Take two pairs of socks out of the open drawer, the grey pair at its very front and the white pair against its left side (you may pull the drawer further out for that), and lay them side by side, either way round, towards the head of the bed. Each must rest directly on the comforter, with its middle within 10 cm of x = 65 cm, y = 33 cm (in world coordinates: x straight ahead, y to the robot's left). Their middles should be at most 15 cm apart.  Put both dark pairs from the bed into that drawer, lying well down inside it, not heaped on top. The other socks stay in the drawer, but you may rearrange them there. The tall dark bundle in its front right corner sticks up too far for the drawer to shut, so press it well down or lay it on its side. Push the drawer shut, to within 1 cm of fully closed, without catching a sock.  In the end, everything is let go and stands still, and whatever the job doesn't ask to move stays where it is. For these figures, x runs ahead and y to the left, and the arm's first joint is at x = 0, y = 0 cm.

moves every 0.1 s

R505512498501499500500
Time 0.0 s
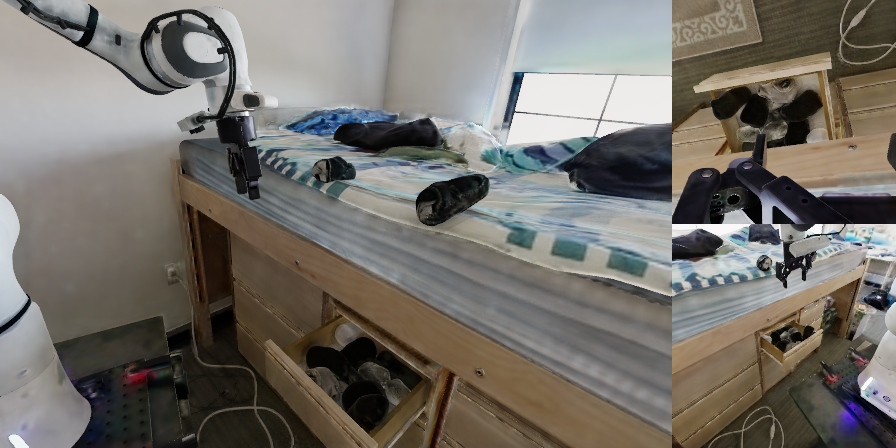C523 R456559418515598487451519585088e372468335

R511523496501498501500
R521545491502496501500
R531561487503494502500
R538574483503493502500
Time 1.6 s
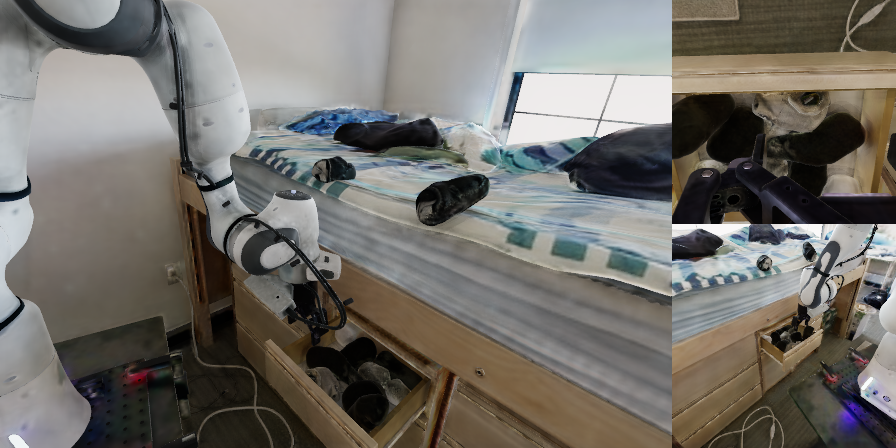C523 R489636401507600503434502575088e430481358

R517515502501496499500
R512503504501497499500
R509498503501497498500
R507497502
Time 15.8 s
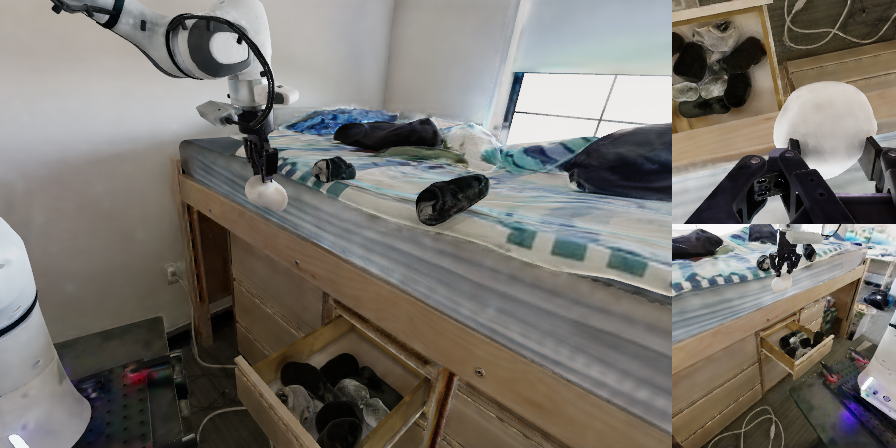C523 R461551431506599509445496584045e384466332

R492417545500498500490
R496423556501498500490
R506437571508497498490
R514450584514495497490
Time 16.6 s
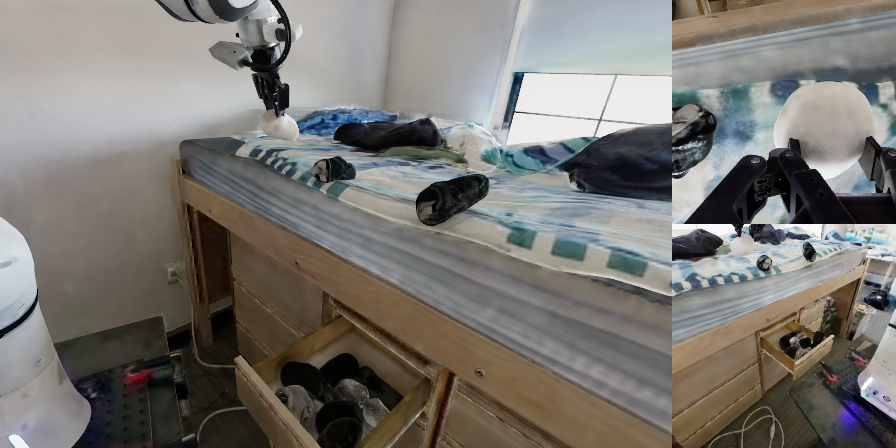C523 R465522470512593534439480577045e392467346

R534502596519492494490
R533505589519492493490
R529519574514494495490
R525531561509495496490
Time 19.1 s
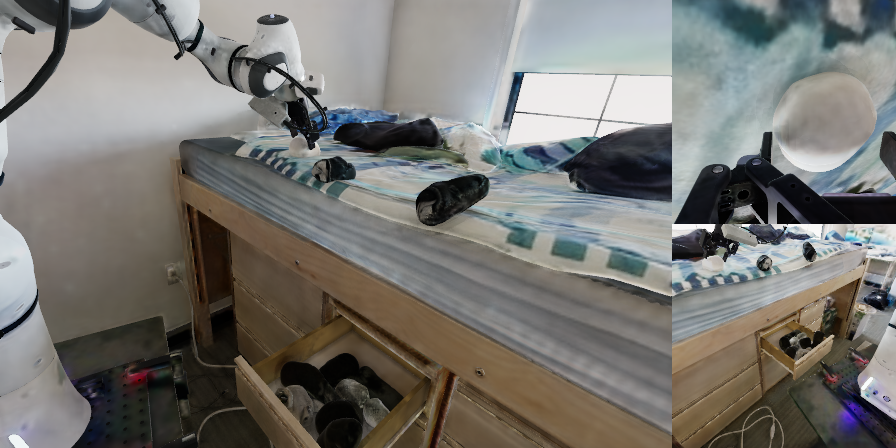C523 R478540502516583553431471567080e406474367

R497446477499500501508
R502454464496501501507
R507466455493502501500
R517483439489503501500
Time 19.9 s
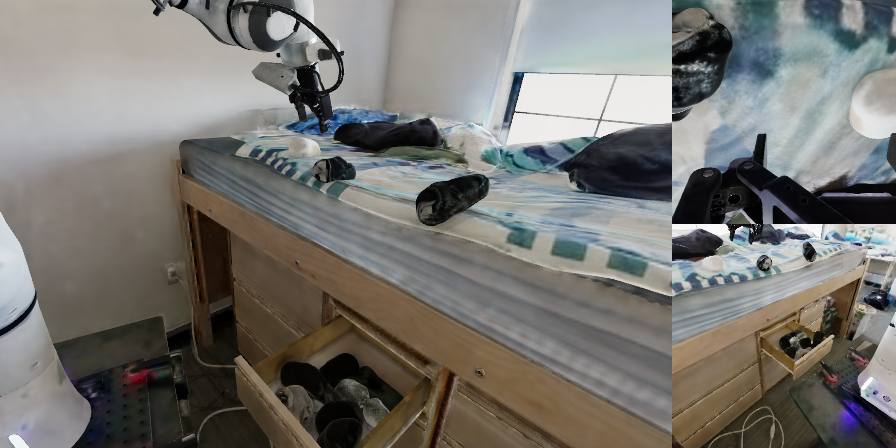C523 R488527472517591539435481573087e401469354

R528507410483505499500
R522505424486504499500
R516504437488503499500
R508503459492502499500
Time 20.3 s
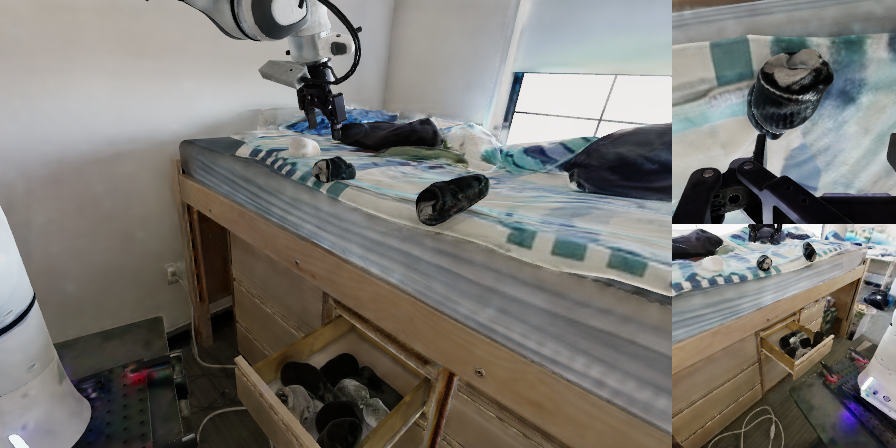C523 R495528452518594528437490577087e398467349

R503502474494501499500
R500501484496501499500
R499501488496501500500
R499500489496501500500
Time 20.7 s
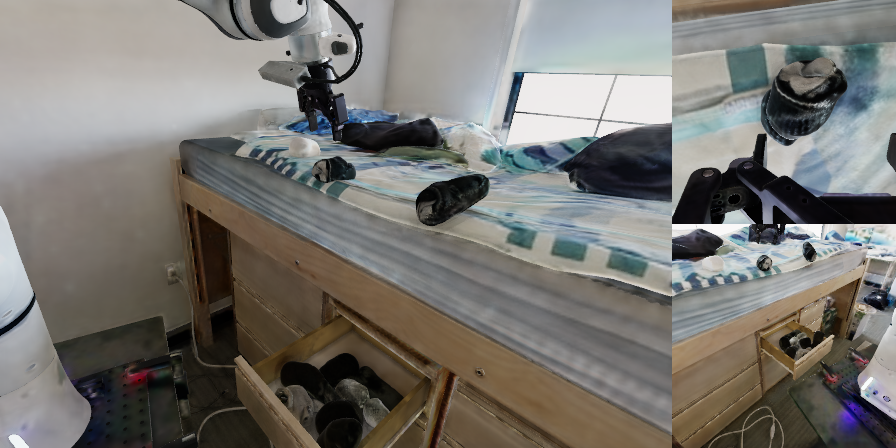C523 R496529449518595526437491578087e398467347

R500500489496501500500
R500499491
R500498494
R500498498
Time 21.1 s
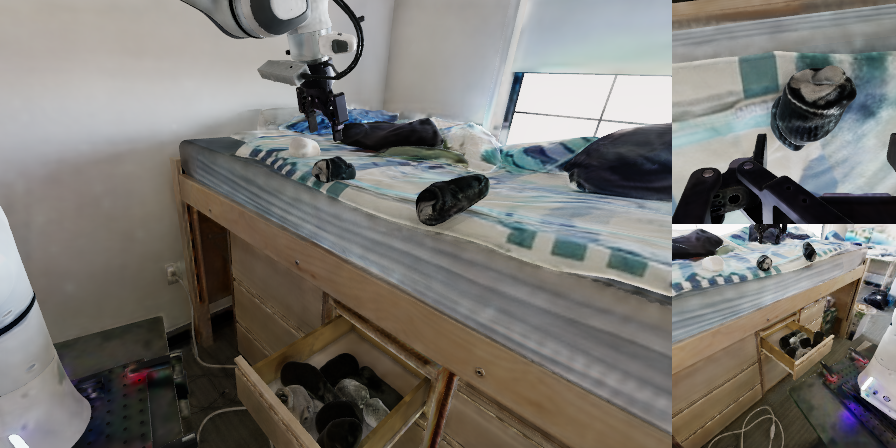C523 R496529447519596523437494578087e397467347

hold
R499500502
R500500502
hold
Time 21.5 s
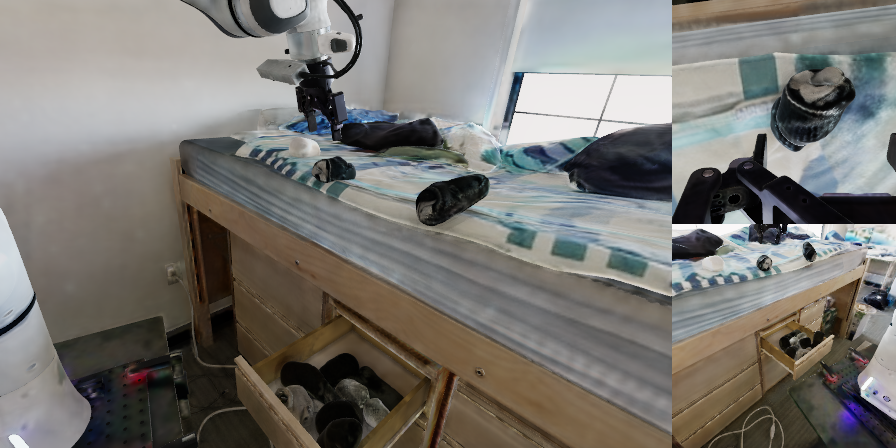C523 R495529447519596523438494578087e397467347

hold
hold
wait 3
R501504504501506499500
R501508506501512498500
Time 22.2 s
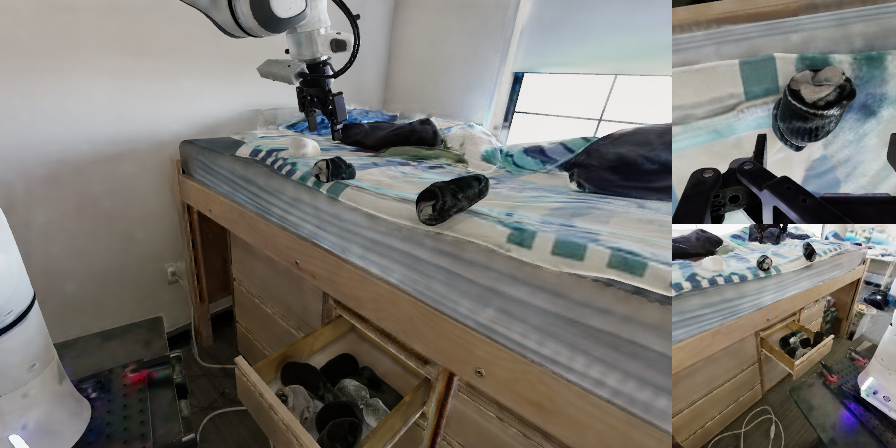C523 R495529447519596522441494580087e397467347

R501514510502522497500
R501520514503529495500
R503529516503526495500
R505537517504522496500
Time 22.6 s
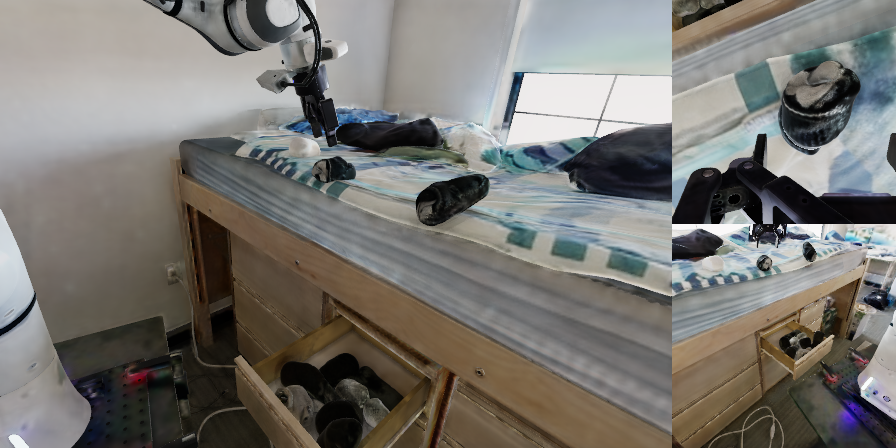C523 R496534449528595516463495593087e398467349

R511544515503513498500
R515549513503507499500
R516546511502503499500
R515541509
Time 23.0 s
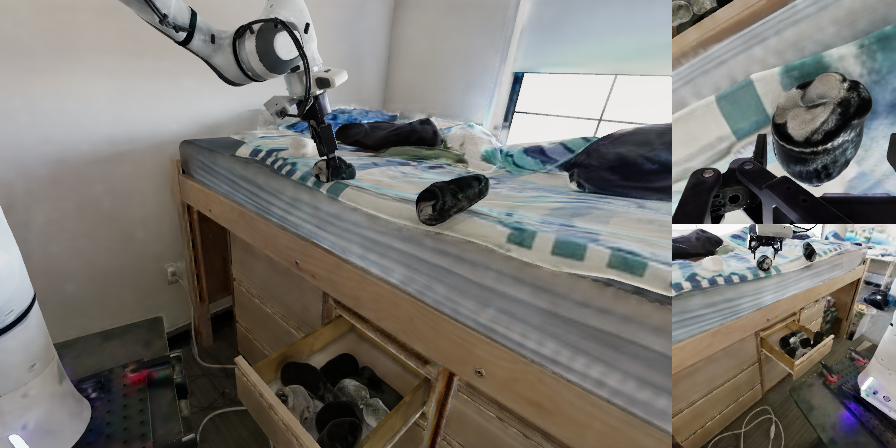C523 R499547453530594515471494596087e401469353

R512527506502500499460
R508515504502500499460
R505505501502500499460
R503499500502500499460
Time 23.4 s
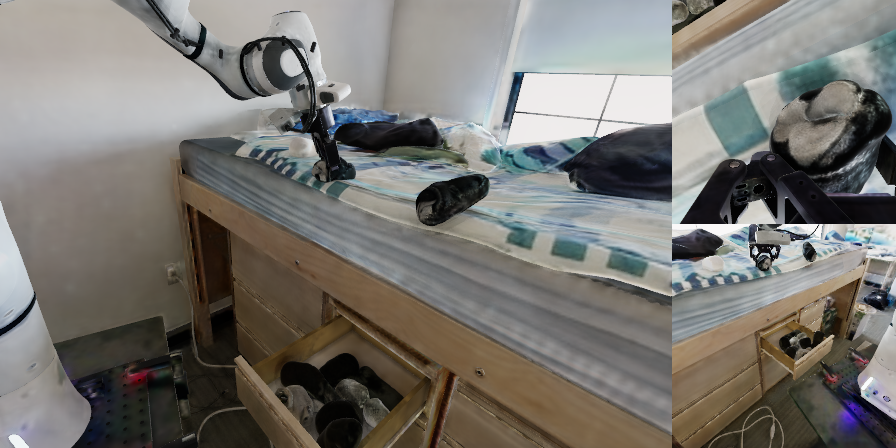C523 R501552454530594514471495596060e404470355

R502498500502500498460
R501497500502500499460
R501497500502500499460
R501496499502500499460
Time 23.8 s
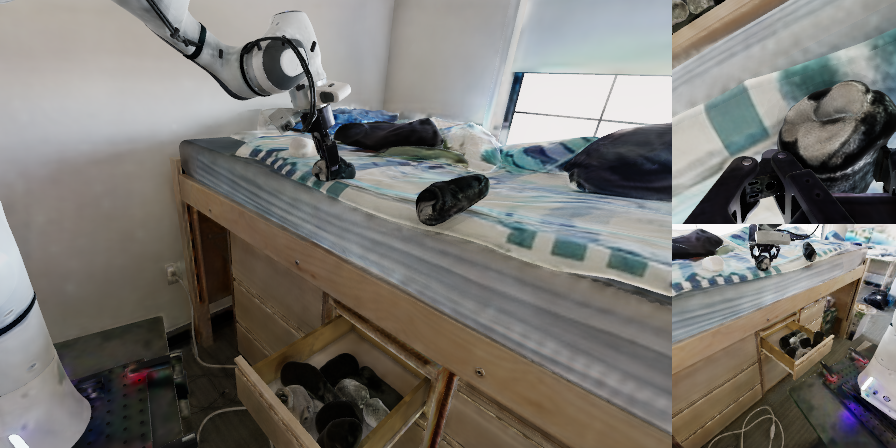C523 R501552454530594514471495596053e404469355

R499484499502500499460
R498472498
R497463497
R496459496
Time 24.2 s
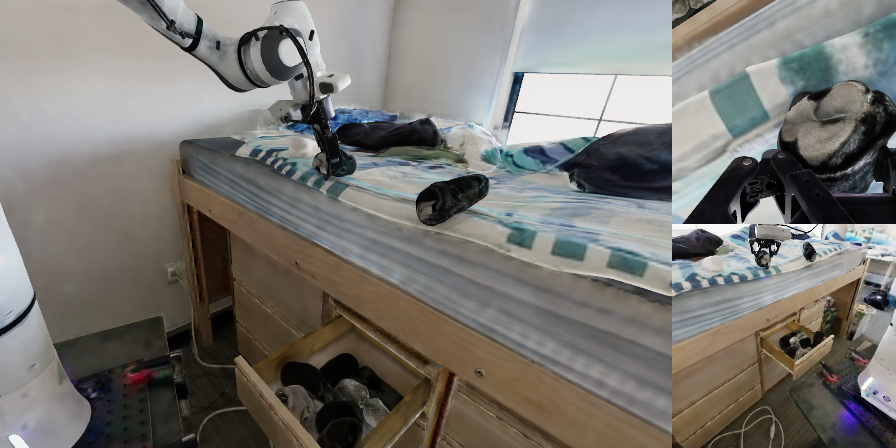C523 R501546453531594515472494596053e402469354

R495469497
R496482499
R496493501
R496499502
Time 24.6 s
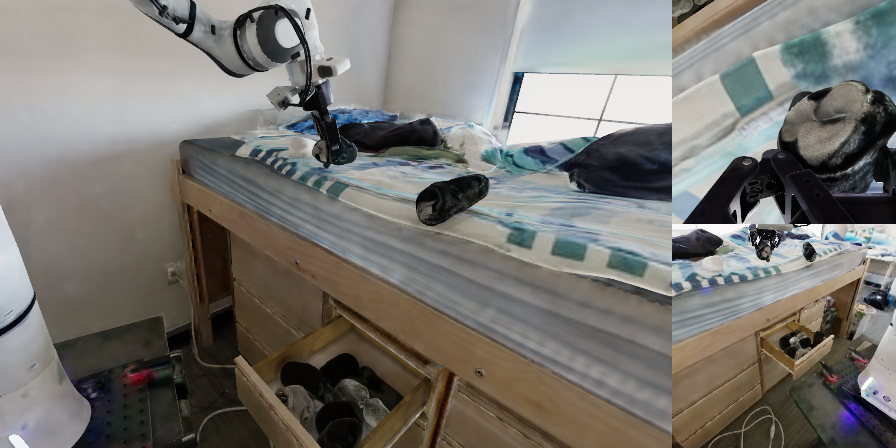C523 R501539452532593515472494596053e401468352

R497500502
R497500502
R498500502
hold
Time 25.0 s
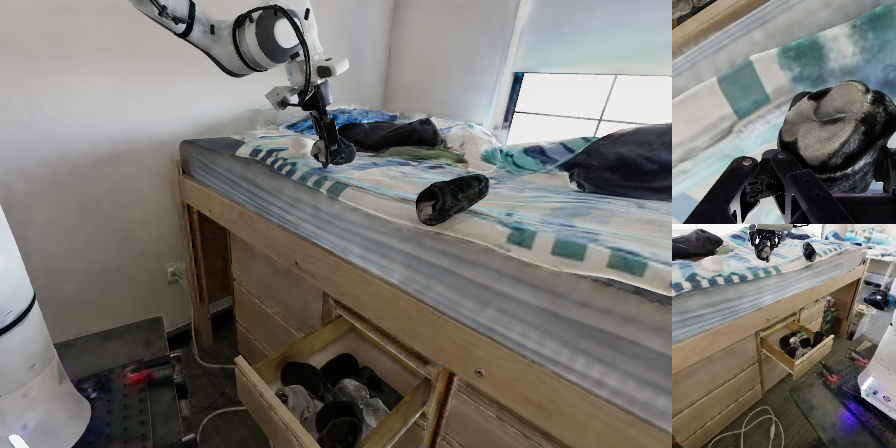C523 R500540453532594515472494596053e401468352

hold
hold
hold
hold
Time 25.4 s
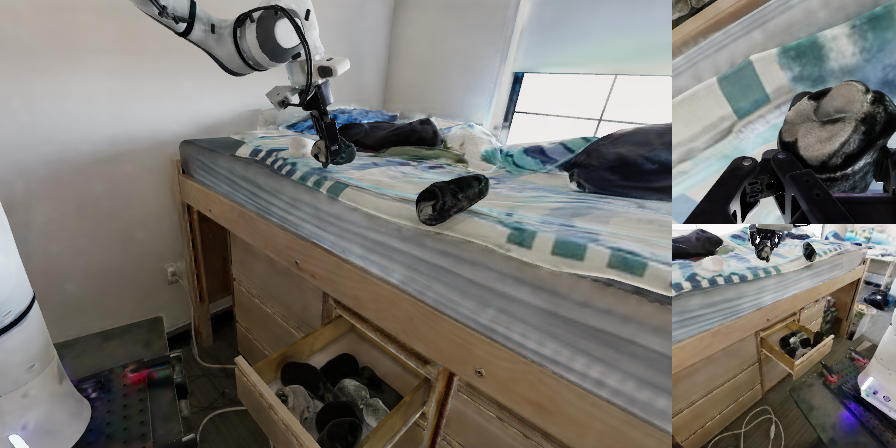C523 R500539453531594516472493596053e401468352

hold
hold
hold
R492493489499499500490
R483485477499498501490
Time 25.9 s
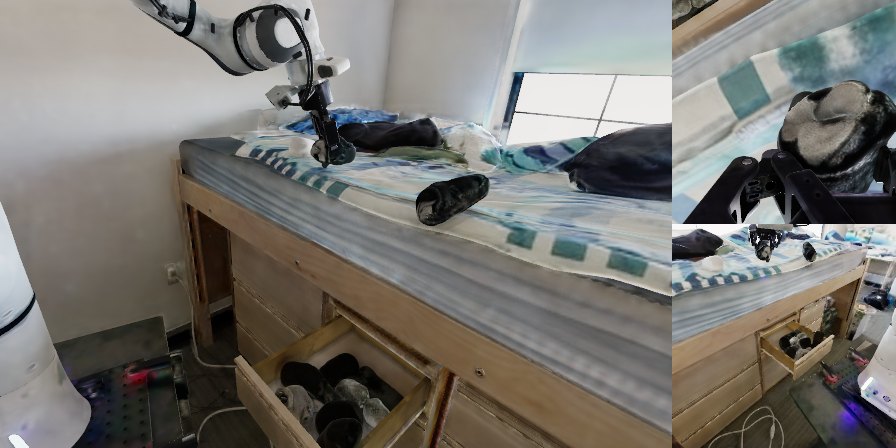C523 R500539452530594516471494595053e400468351

R468484456498497502490
R455486437498496502490
R449498426498496502490
R446509422498496502490
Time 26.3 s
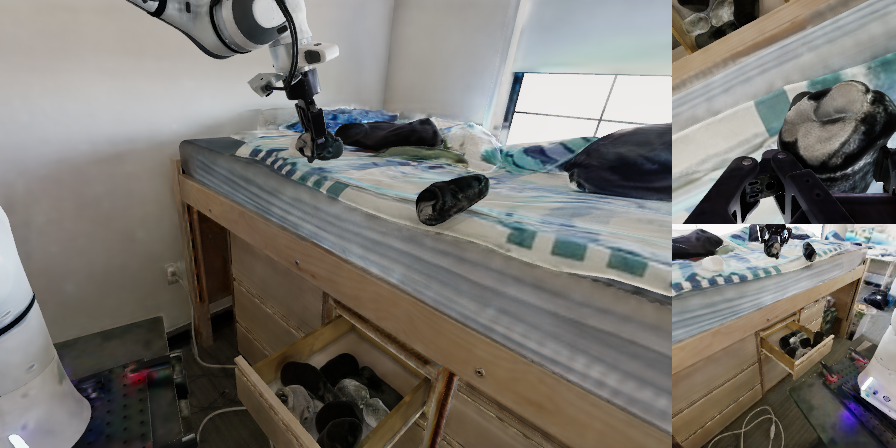C523 R490535440527595514467496594053e391466342

R452530428498496502490
R460547435498495503490
R471568448498494504490
R481582460499494504490
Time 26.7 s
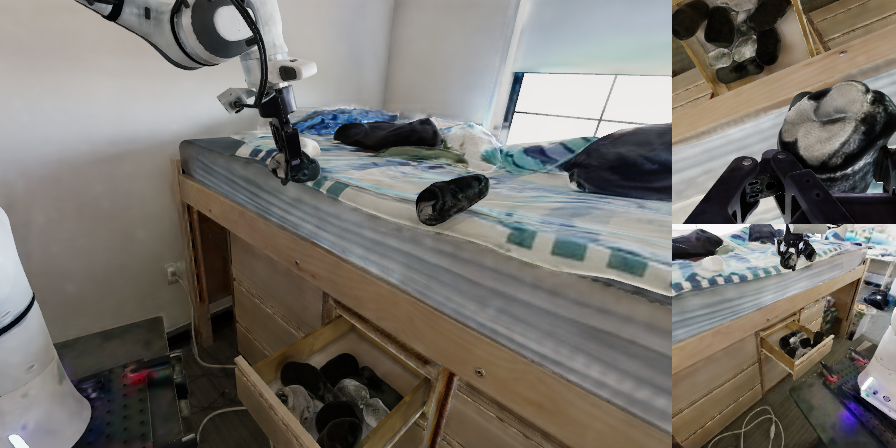C523 R478546423522597511463498593053e381466332

R491592473500494503490
R497596481500494503490
R501597486500494503490
R504597489499494503490
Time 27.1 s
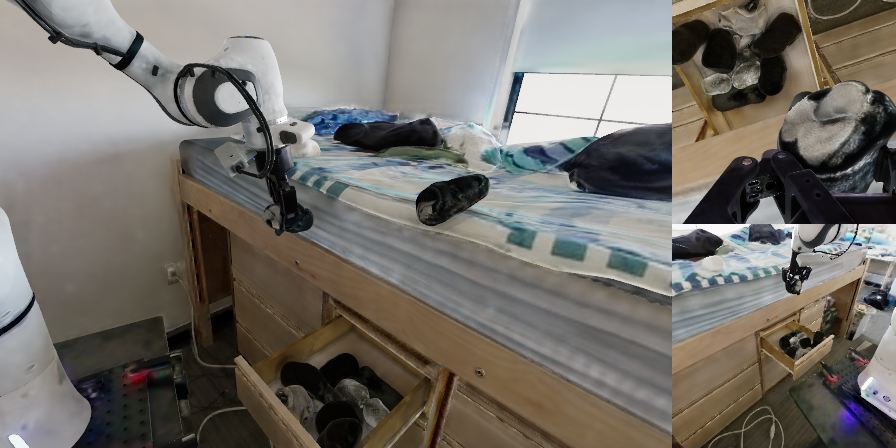C523 R477573417516598510457498590053e386466335

R505596491499494504490
R506596492498494504490
R508596493498494503490
R509596493498495503490
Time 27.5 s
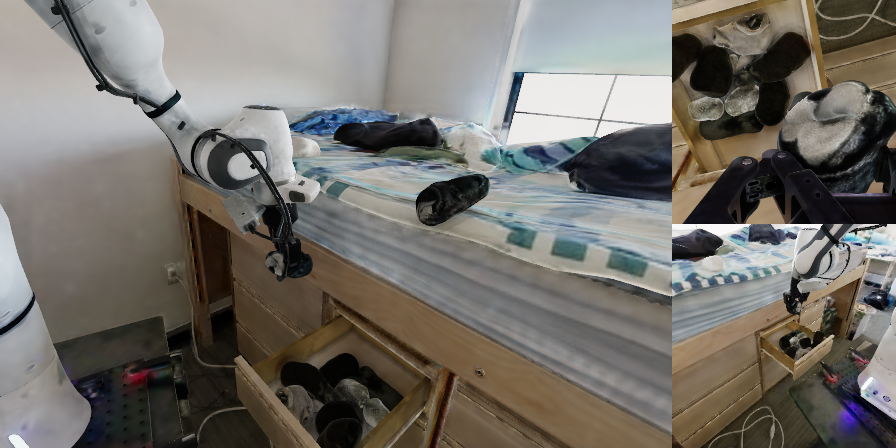C523 R477601415511599508451498587053e400468347

R512597495501496499490
R516597496504498494490
R520597497507499490490
R520597498508499489490
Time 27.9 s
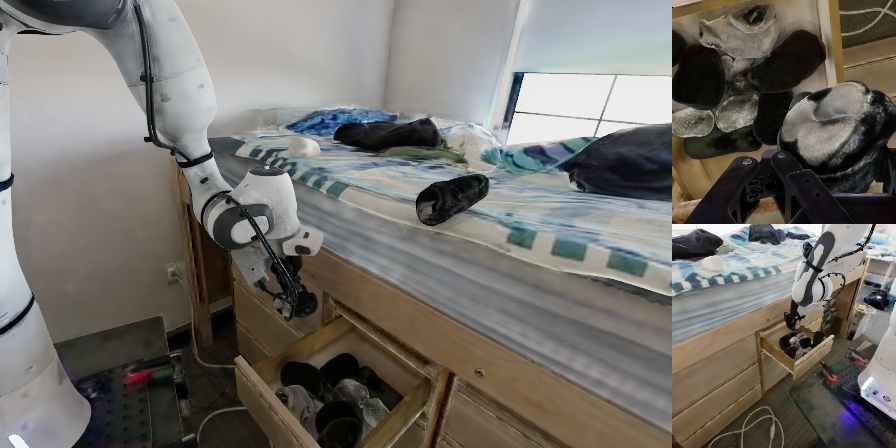C523 R482628414515598512449497586053e419477363

R522590505511499490490
R527584512513498491490
R535572523517496495490
R539564531521493497490
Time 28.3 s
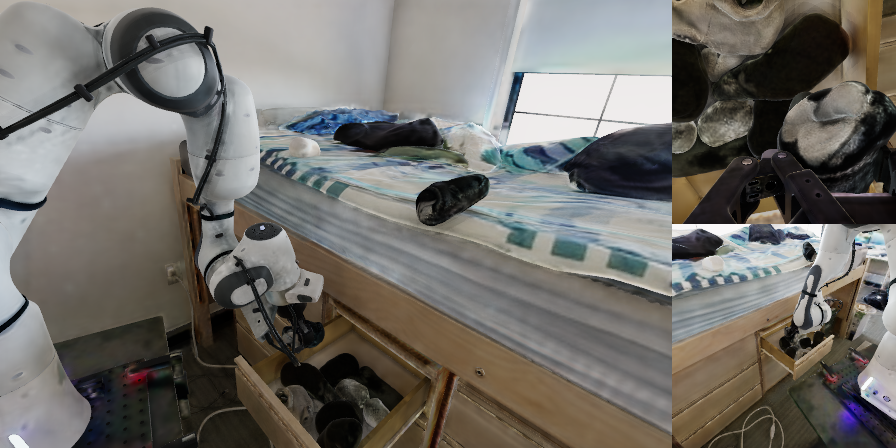C523 R488652416521595523447491584053e442497369

R542557535523492499490
R542553537524492500490
R533550536520494501490
R524548537515496501490
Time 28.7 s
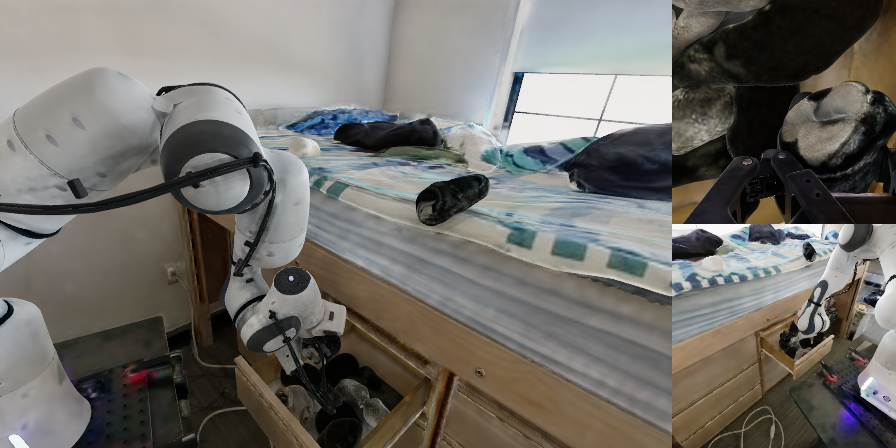C523 R500666422517589542442475577053e462519355

R513547537511497501490
R505547538507496501490
R501541535505496501490
R501537530503497500490
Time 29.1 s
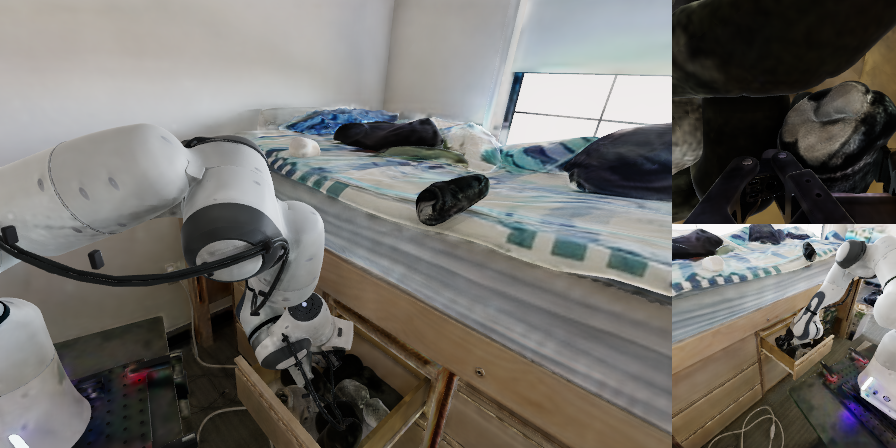C523 R504679430515586549441468575053e467535351

R500526520502497500490
R497517513
R495509508500497499514
R494505505500497499507
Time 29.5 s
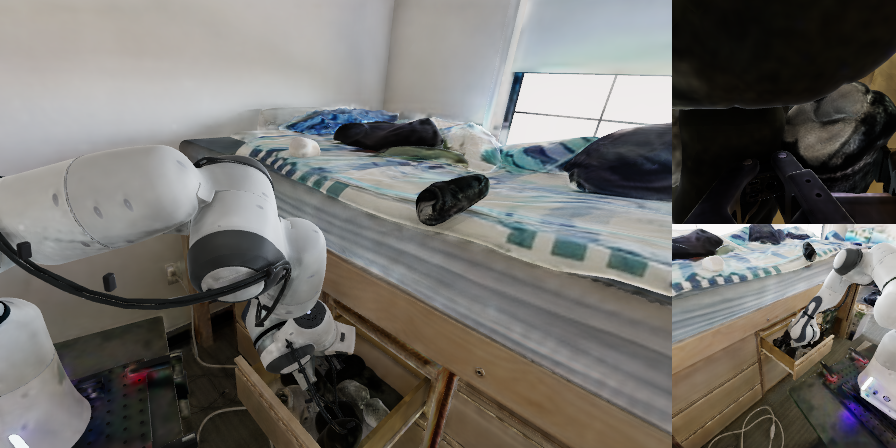C523 R506683434516585550441467574056e468542352

R492504504500497499507
R491505503
R491505502
R494504501
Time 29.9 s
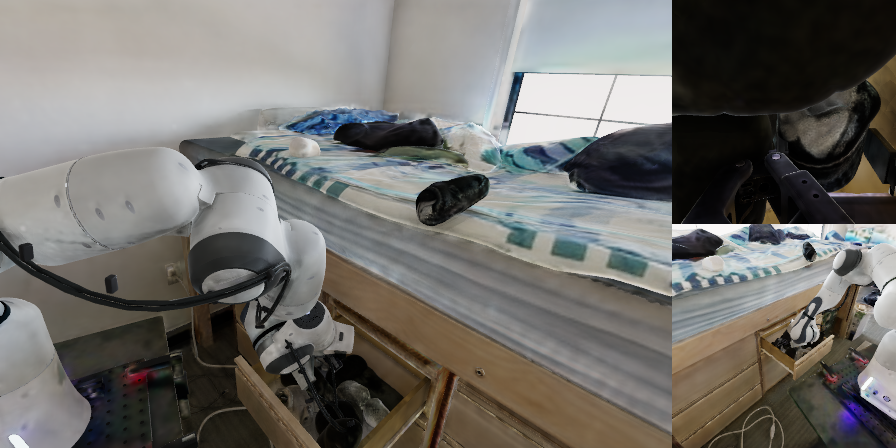C523 R504684435514585550439467573060e468543352

R497502500
hold
R502499499
R502498499
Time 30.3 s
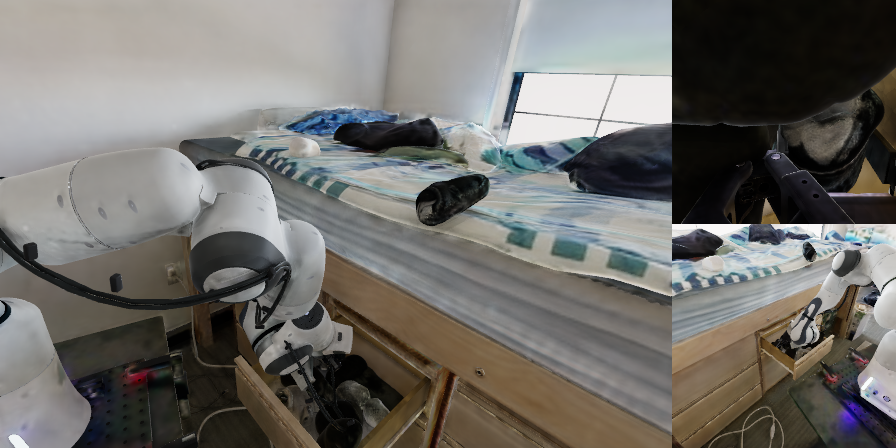C523 R503685435514585550438468572060e468543353

R501498499
R501498499
R500498500
hold
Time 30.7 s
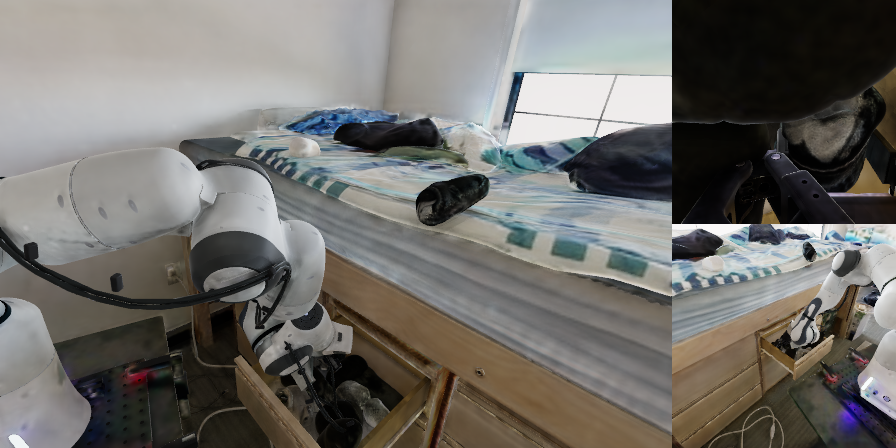C523 R504685435515585550439468572060e468543353

hold
hold
R496486490499501500500
R493474481498502499500
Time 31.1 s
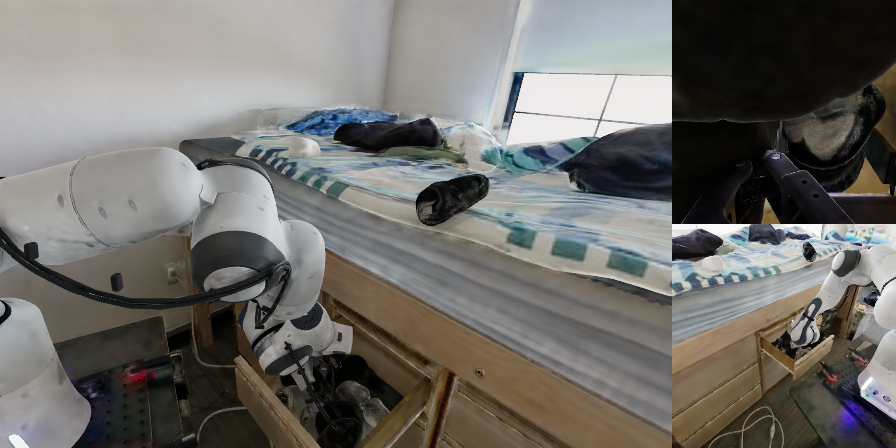C523 R504684434516585550440468573060e468542353

R488459470497503499500
R483448462496503499500
R478445458491511502500
R475446456487519505500
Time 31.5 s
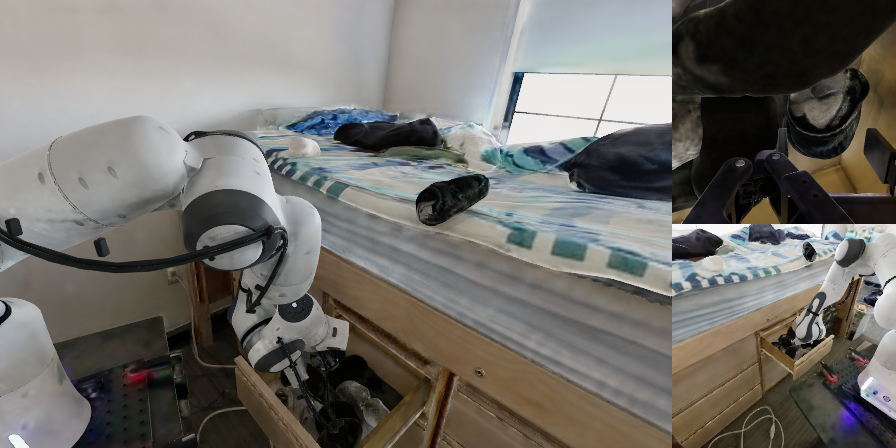C523 R502673426520586547445470578060e465530355

R471450457482526508508
R468451460480530509508
R468457460481533511508
R470464459482535512500
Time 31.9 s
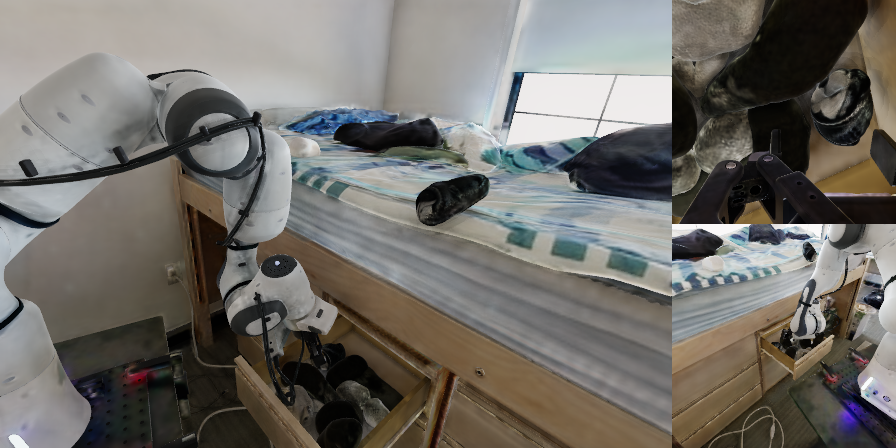C523 R497663417525594525473481595069e452510370

R475474460486537514500
R479483462489538515500
R481490466492539516500
R482496468494539516500
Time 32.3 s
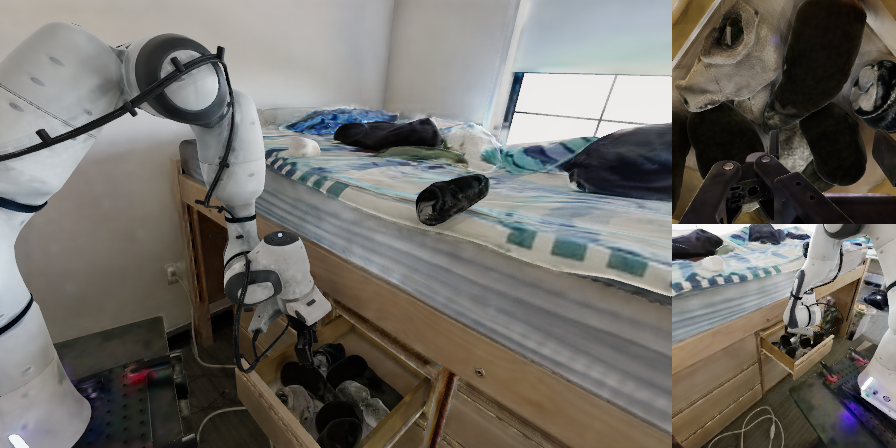C523 R494657407519598507513491599070e437499381

R483499470494539516500
R485502473495539516500
R486503476495538516505
R487504478496538516505
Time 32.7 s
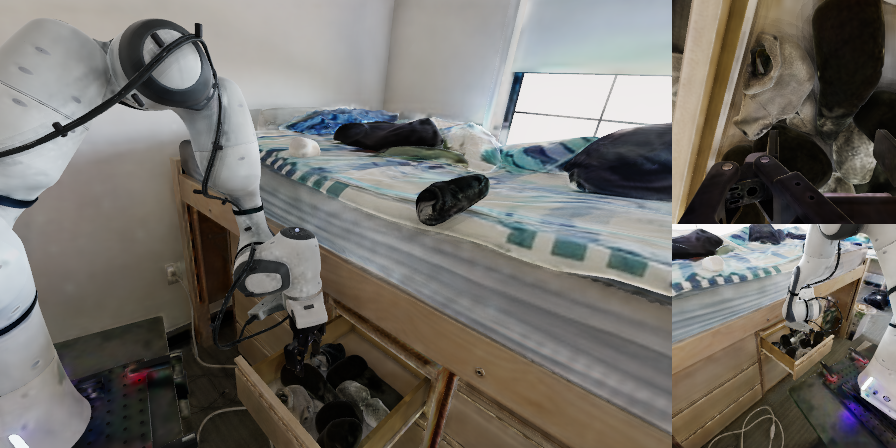C523 R492657399507600496551500586073e431497385

R487504483497531514505
R488505487498525512500
R488506493499516509500
R488507498499509507500
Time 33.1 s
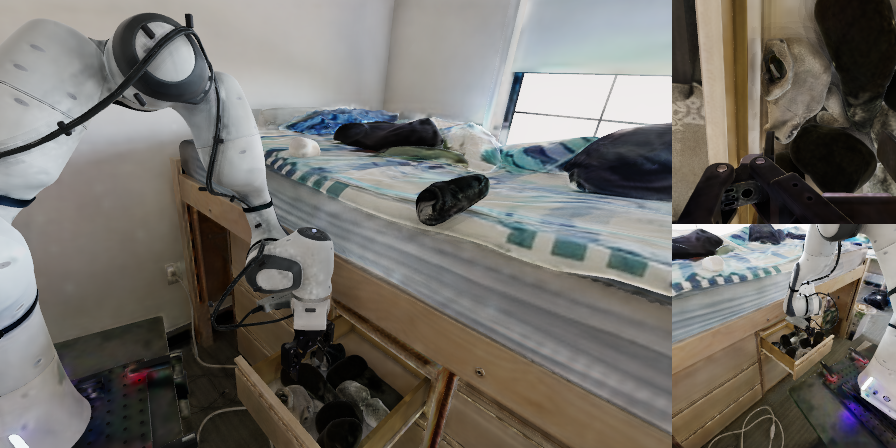C523 R492656394498600494570506571076e429497386

R488508501500504505500
R488508502500502505500
R488509501500501505500
R489508501500501505500
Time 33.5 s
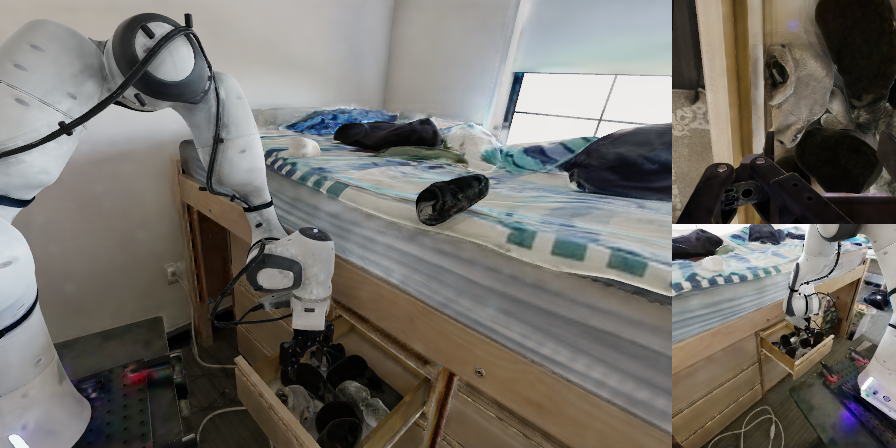C523 R490656394496600493572508569076e429497387

R492507501500500503500
R495505501
R497503501
R498501501
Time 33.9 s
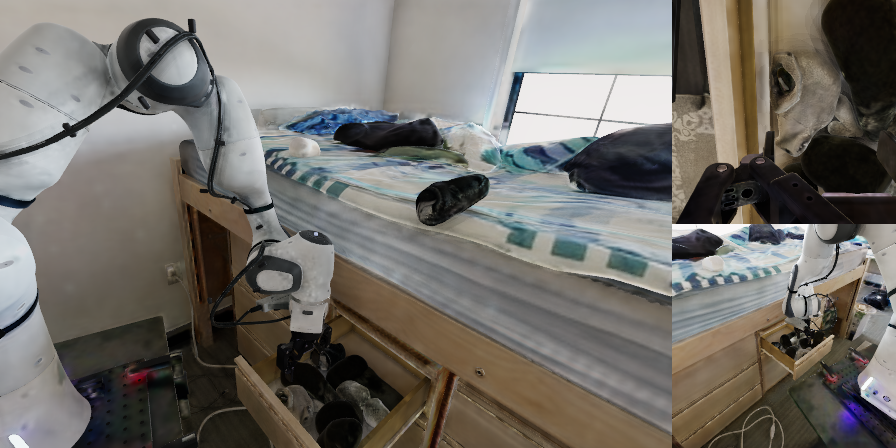C523 R489658394494600493573509568076e429498388

hold
hold
hold
R501512501499500502500
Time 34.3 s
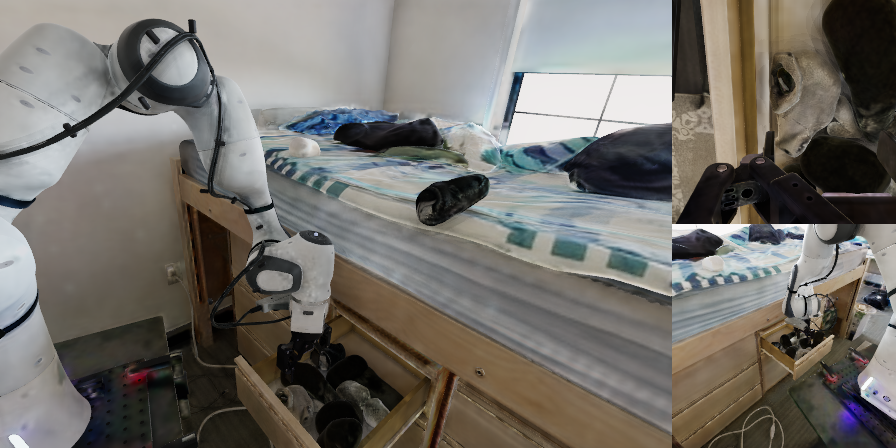C523 R489658395494600493572509569076e430499388

R502526502498500504500
R504542502496500506500
R506554502494500506500
R507550500495500504500
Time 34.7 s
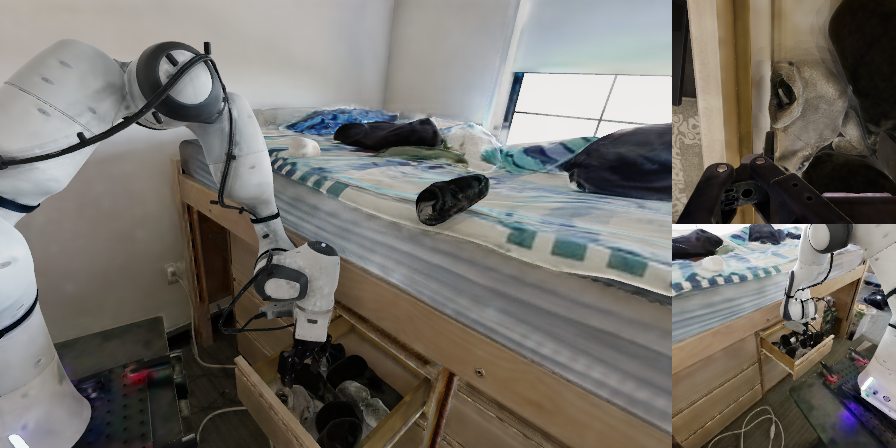C523 R488667395488599490570515569076e433506391

R507541500496501502500
R503526497
R500514496
R494506491
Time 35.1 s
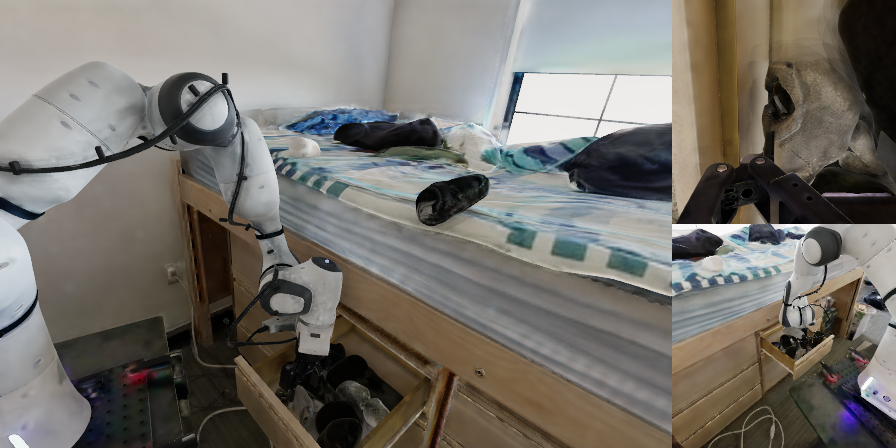C523 R488675394486598487569519570076e436514394

R489503487
R491509489
R495515492
R499520497
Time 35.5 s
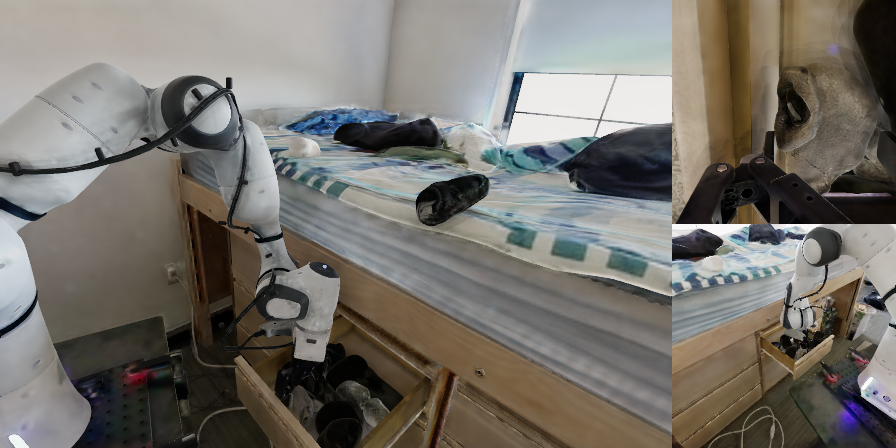C523 R486678393485598488570519568076e437515394

R503523499
R503519499500501498460
R504515499500501498460
R505510499500501498460
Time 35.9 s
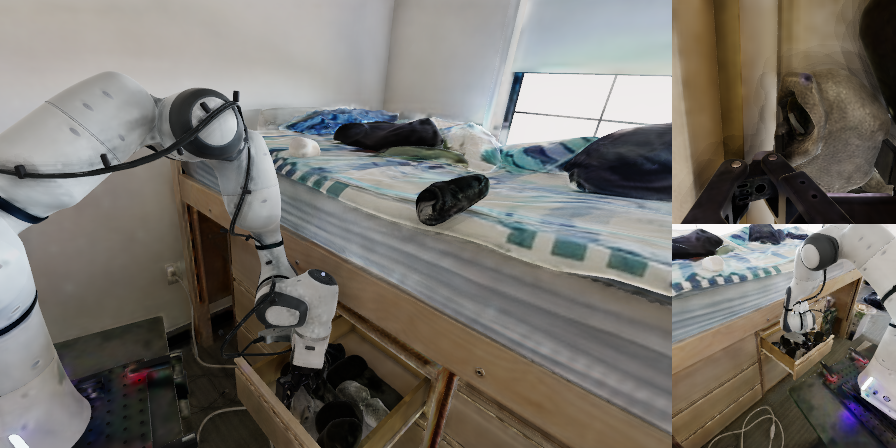C523 R485682392485598487570520568058e439518394

R506508501501501498460
R506507501501501498460
R504509500500501498460
R503510499500501499460
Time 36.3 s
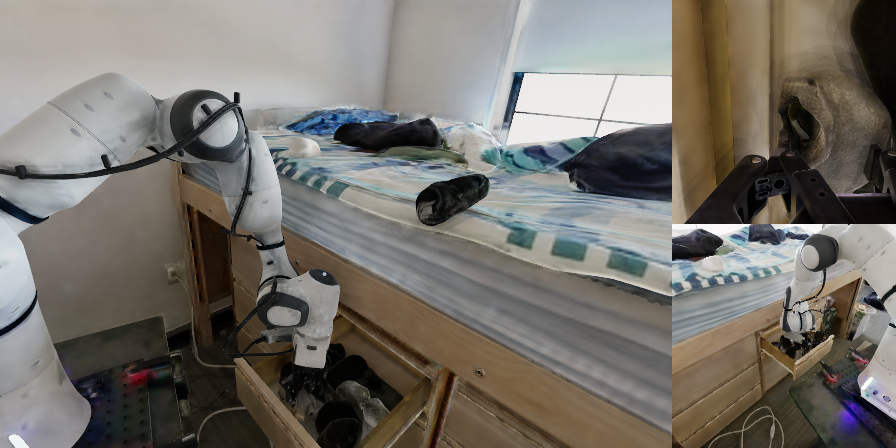C523 R486683393486598488570519569044e439519394

R502510499500501499460
R502494498500501499460
R502478498
R502456499502501497490
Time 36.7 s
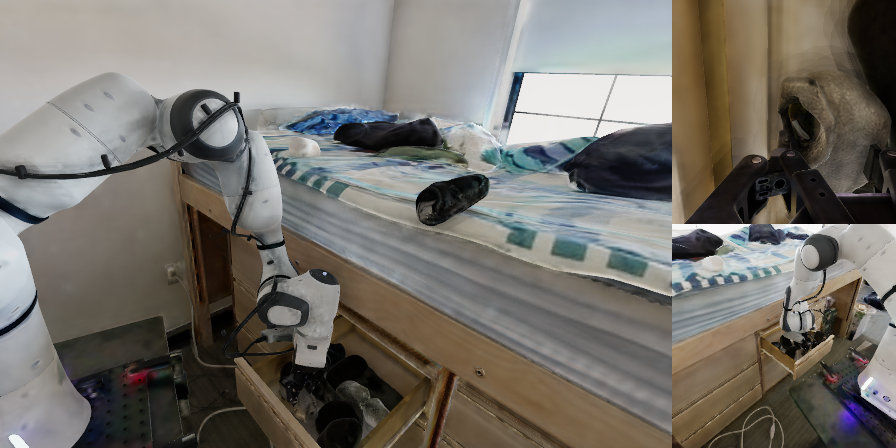C523 R487682394486598488571518568043e439517394

R502436498503501496490
R498427497505500494490
R494426495506500494490
R490445493504499495490
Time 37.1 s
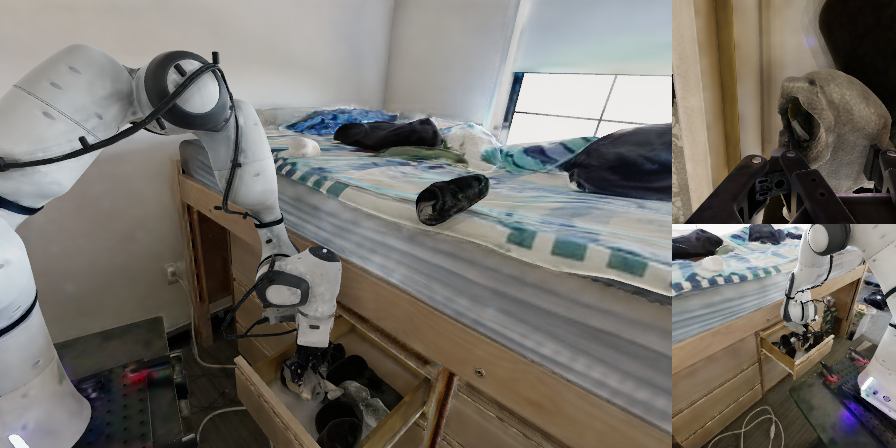C523 R490666396491599494572511568043e435506390

R490464491502499497490
R491481490
R494491490
R496494491498499498490
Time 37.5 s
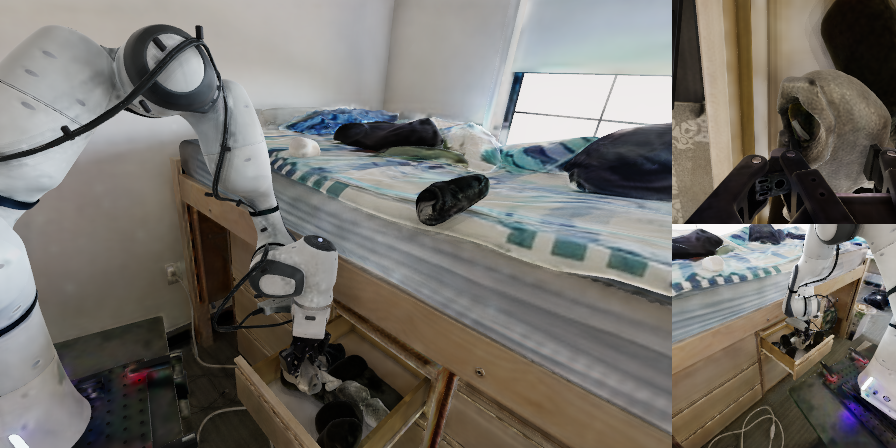C523 R488660395491600496572509569043e432499386

R498495492498499497490
R498494494
R499494496
R499495499
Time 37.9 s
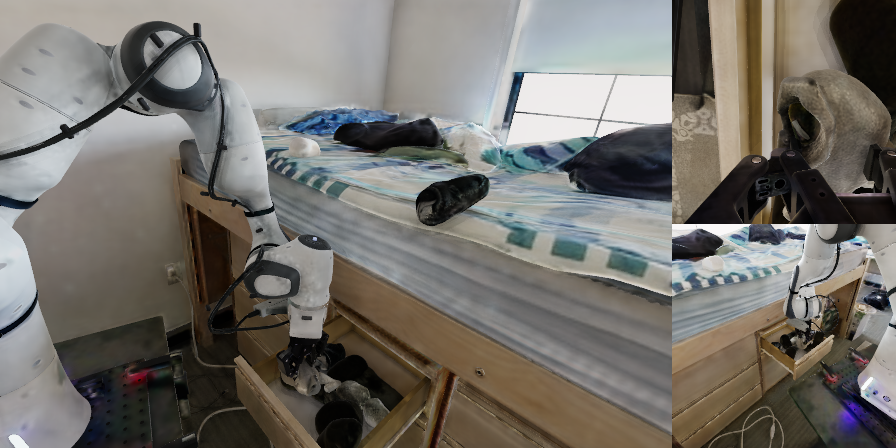C523 R488660393493600494571509570043e431499386

R500496500
hold
hold
hold
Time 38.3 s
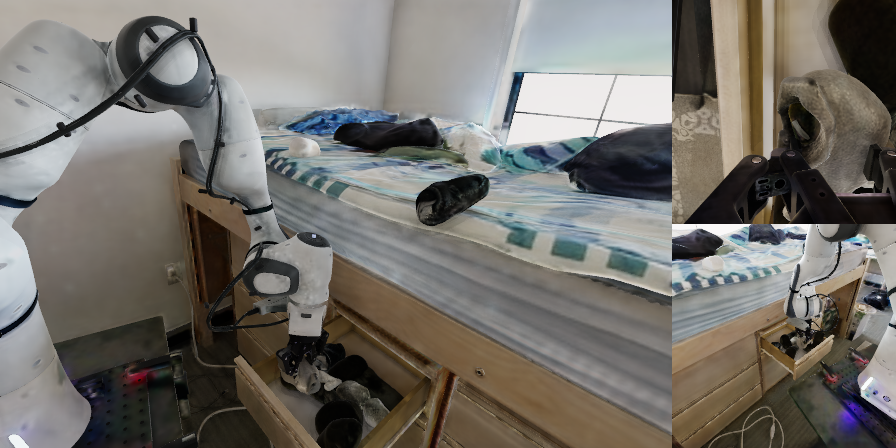C523 R488658393494600494572509569043e431497386

R500502500
R500502500
R501502500
R501502500
R501502500
R501502500
R501502500
R500487502501500499490
R499471504502500498490
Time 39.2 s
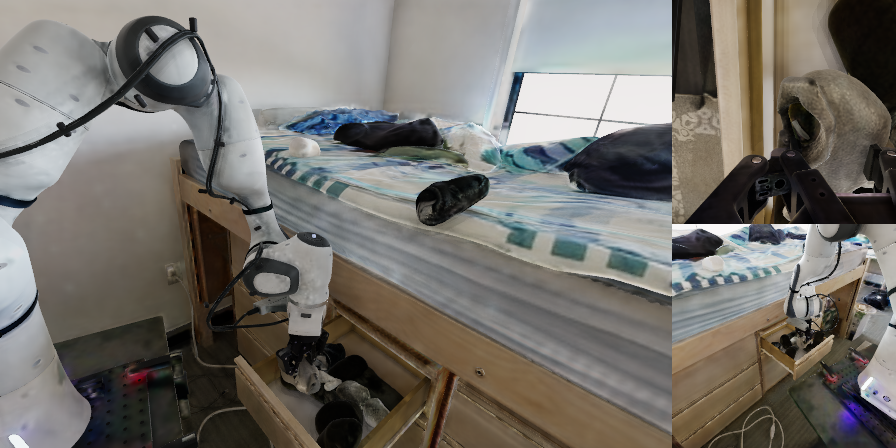C523 R488658393494600494572508569043e429496385

R497445509504500497490
R492423512506500496490
R485407515507501497490
R478399516507501499490
